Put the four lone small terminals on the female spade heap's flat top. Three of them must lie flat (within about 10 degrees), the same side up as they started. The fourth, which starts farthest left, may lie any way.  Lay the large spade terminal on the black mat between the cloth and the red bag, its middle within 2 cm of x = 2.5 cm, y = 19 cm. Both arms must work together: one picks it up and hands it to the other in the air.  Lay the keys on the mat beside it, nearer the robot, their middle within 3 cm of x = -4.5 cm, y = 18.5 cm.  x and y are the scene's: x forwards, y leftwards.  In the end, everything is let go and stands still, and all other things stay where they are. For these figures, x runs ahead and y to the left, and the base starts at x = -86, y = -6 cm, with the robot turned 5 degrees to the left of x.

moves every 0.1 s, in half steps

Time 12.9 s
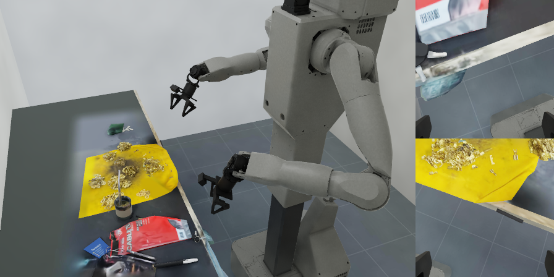C534 R462742662452576456433500574089e588701729 L506761523456590499499500600090e628703478 E500536

B518508503
B517508503
B517508504
B518508503
B518508503
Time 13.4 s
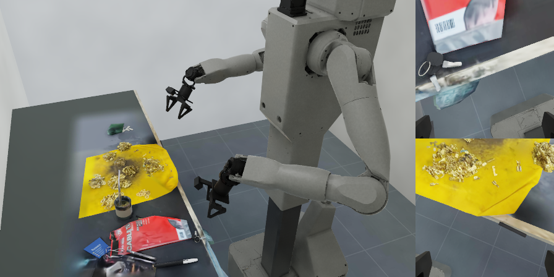C534 R457742657452576456432500573089e583701724 L502761518456590499498500600090e625703474 E500536

B518508503
B518508503
B518508503
B518508503
B518509503
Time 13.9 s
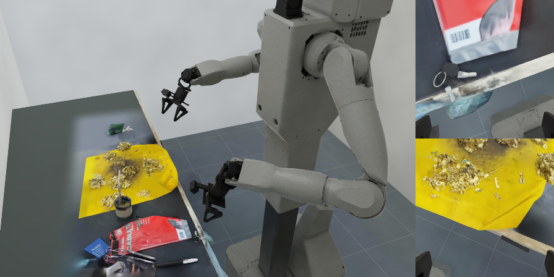C534 R453742651453576455432500573089e578701719 L499761512456590499497500600090e621703469 E500536

B518509503
B518509503
B518508503
B518508504
B518508503
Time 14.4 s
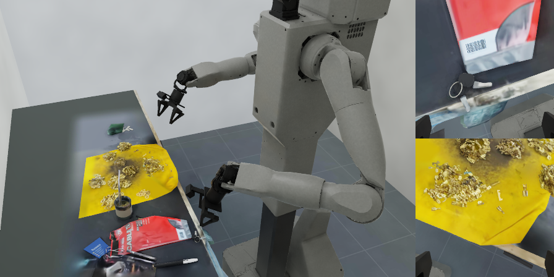C534 R448742645453576455431500572089e573701715 L495761507456590498497500600090e618703465 E500536

B513506502
B508504501
hold
hold
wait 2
L498504495500514496493
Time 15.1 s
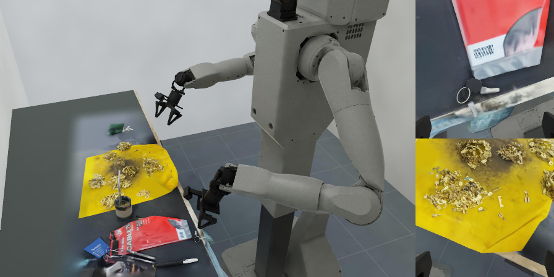C534 R446742643453576455431500572089e571701713 L494761506456590500498499600088e616702462 E500536

L495510491499528493493
L491508478495532491488e458442447
L488506468492530489491e452432442
L487504472493536490487e447430444
L483502470492540489492e442428449
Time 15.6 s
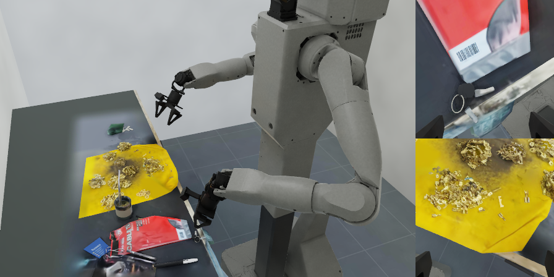C534 R446742643453576455431500572089e571701713 L493765506463592509522499597067e609693455 E500536

L485504466492542489488e439426451
L486506465493542488492e435424454
L487508467493546488487e431424459
L487508467491548487492e426422461
L485510466491546487489e425424467
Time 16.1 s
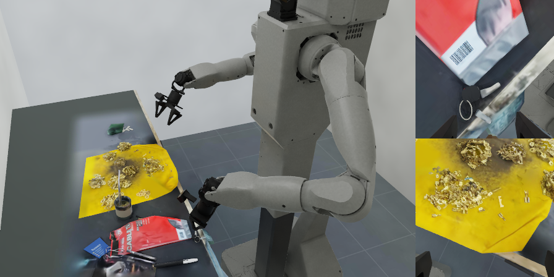C534 R446742643453576455431500572089e571701713 L492768503473595515546499589046e599683448 E500536

L485514466493546488494e424430473
L483516470493534490500e440448483
L483516474494522495500e453466491
L481510484496510498500e470484497
L488508497
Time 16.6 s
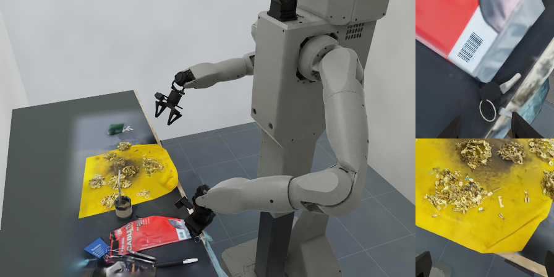C534 R446742643453576455431500572089e571701713 L490773498480597516561500579040e590676445 E500536

L498512504
L501514503
L502516501
L502510501
L504506502
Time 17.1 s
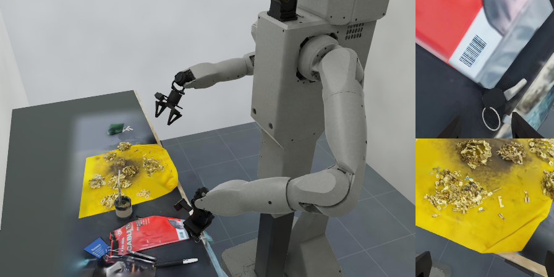C534 R446742643453576455431500572089e571701713 L490775498480597516561500580040e589677446 E500536

hold
hold
hold
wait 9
L503510504
L505520504
